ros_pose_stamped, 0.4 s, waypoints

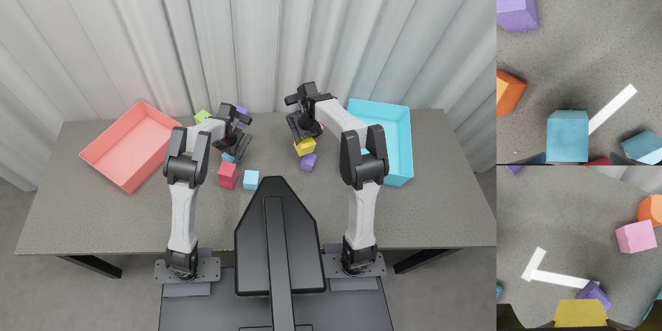R 435 -151 160, 33 11 -94, 33 -94 0, 47. L 436 121 85, 32 -22 -92, -56 -83 1, 74. Camera -179 47 1062, 50 1 -87, -3 -100 -2
right_pose: {position: {x: 0.4345, y: -0.1507, z: 0.1599}, orientation: {x: -0.971, y: -0.165, z: -0.173, w: 0.029}}
right_gripper: {position: 0.0471}
left_pose: {position: {x: 0.4365, y: 0.1208, z: 0.0850}, orientation: {x: 0.937, y: -0.285, z: 0.190, w: 0.061}}
left_gripper: {position: 0.0740}

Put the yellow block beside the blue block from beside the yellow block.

right_pose: {position: {x: 0.3871, y: -0.0593, z: 0.1499}, orientation: {x: -0.971, y: 0.159, z: -0.176, w: 0.009}}
right_gripper: {position: 0.0296}
left_pose: {position: {x: 0.4486, y: 0.1245, z: 0.0850}, orientation: {x: 0.931, y: -0.297, z: 0.204, w: 0.062}}
